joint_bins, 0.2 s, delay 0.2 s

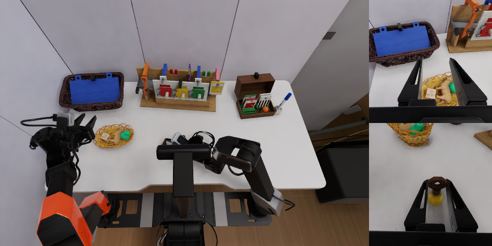R joints 57 122 -32 -75 4 -2, 249 79 49, 45 85 -27, 88 -47 0, 25. L joints 24 59 -34 -11 -33 8, 276 352 229, 95 -16 -26, -16 -99 1, 39. Camera -113 -1 855, 50 -1 -87, -1 -100 0

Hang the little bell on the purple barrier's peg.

128 119 124 142 128 128 0 128 128 128 128 128 128 106
